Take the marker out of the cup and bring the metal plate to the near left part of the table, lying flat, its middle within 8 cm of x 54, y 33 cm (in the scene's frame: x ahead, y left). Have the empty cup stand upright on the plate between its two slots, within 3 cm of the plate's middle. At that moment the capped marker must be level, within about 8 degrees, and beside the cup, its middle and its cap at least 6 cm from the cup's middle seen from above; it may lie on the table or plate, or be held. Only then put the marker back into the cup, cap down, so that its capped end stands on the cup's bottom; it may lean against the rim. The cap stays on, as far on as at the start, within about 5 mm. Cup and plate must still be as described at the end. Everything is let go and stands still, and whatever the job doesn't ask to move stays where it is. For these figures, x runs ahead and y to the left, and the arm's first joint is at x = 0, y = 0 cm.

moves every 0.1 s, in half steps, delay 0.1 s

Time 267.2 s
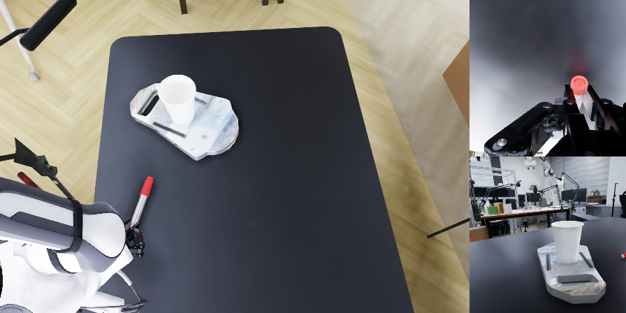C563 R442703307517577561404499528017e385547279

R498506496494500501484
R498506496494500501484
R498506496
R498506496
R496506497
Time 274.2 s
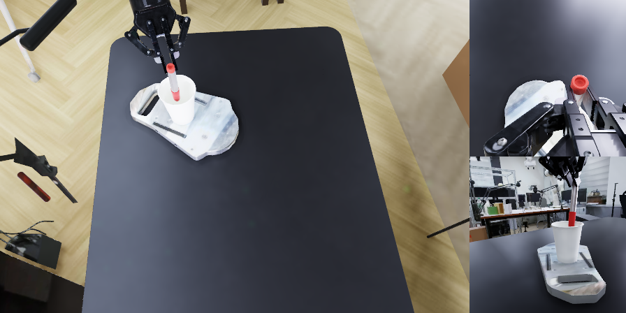C563 R468649371523573436405502468016e385560324

R506586520505498504490
R502580521505498504490
R500574522505498504490
R500570521505498504490
R500564521505496504490
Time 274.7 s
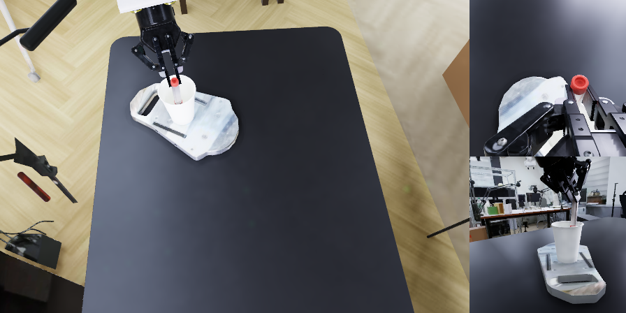C563 R468658371522573435405501469016e388564325

R500554521505496506490
R500552521507498505490
R499552519506498503490
R499556519506498503490
R498558517505498504490
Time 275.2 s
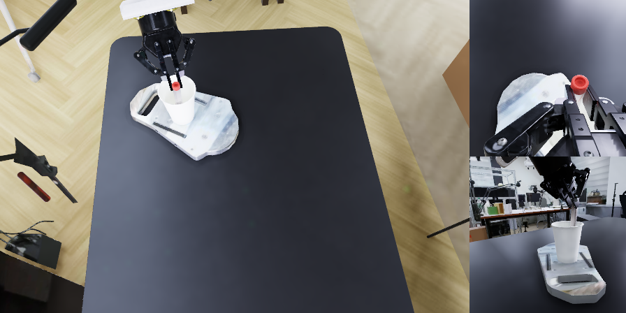C563 R468662371522573436405501469016e389565326

R498554517505498504490
R498548517505496504490
R499542519505496504490
R498538517505496504490
R498538517505498504490
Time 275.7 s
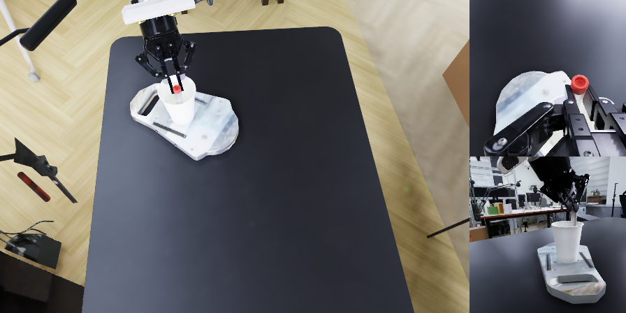C563 R469664371522573435405501469016e389567326

R498538517505498506490
R498538517505498506490
R496538518505498506490
R496538518505498506490
R496538518505498506490
R496538518505498506490
R496538518505498506490
R497534515505498504490
R498524513
R497512508
R497506508
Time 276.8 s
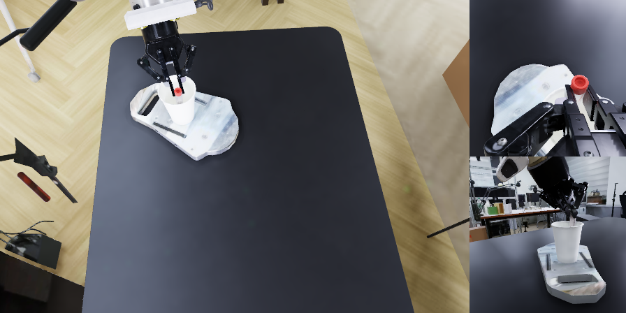C563 R468668372522574437405501467016e390568327

R498506505
R498506505
R498506505
R498506505
R498506505
R498506505
R498506505
R498506505
R498506505
R498506505
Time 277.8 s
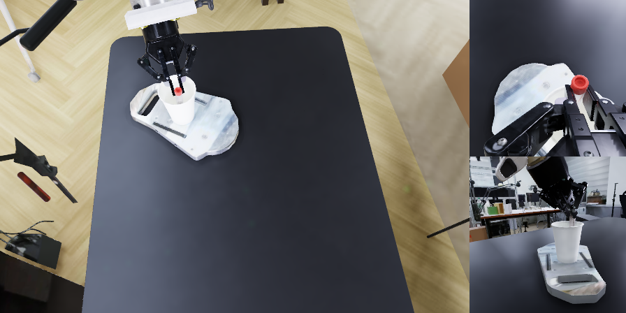C563 R468668373522574437405501468016e390568327

R497506504
R497506504
R498506501
R498506501
R498506501501498502527
R498504501501498502527
R498504501501498502526
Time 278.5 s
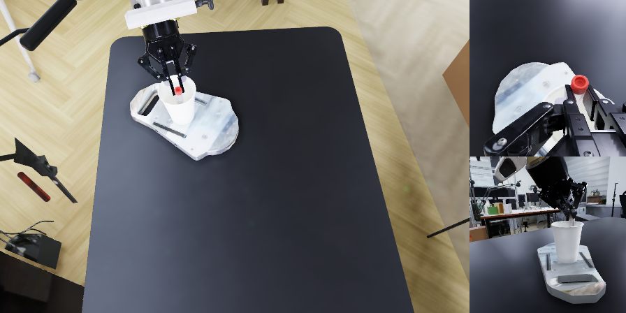C563 R468669373522575437405501468021e390568327

R500498496498500501517
R499492494498500501508
R501490493
R501488493
R501488493
R501488493
R501488493
R501488493
R500490491
R496476500
R493460508
R487430523496500500507
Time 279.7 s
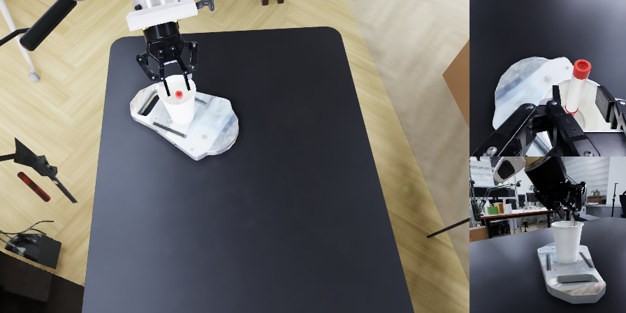C563 R469670375521576439405501468043e390569328

R479404534496498502507
R477382537496498502531
R477372534496498502526
R481386524496500502540
R484406513497500504532
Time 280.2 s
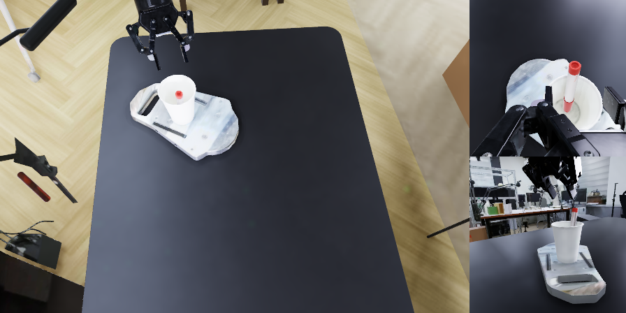C563 R467654382523575438405502468061e387567330

R489442501496500505524
R493470495496500505515
R494488492496500505506
R494494492
R494494492
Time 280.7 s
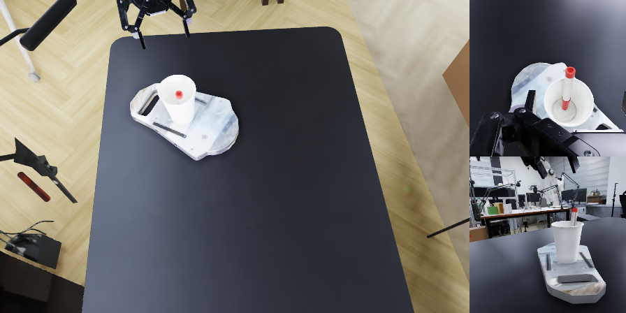C563 R466645384522575438405502468089e385565331

R494494492
R494494492
R494494492
R494494492
R494494492
R495496496
R496498497
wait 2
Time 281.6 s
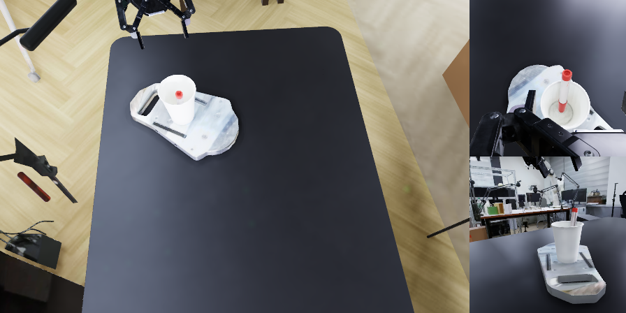C563 R465644383521575437405500468089e385565331

hold
hold
hold
hold
hold
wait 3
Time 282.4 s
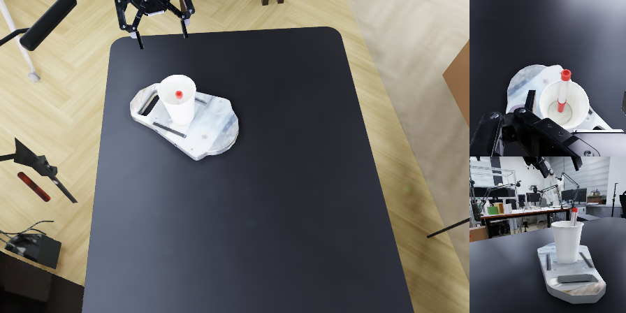C563 R465644383521575437405500468089e385565331

hold
hold
hold
hold
hold
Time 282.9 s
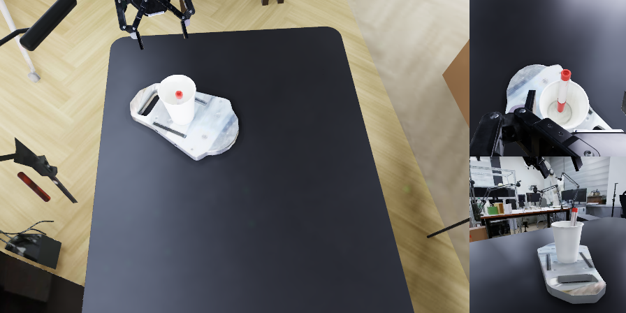C563 R465644383521575437405499468089e385565331

done
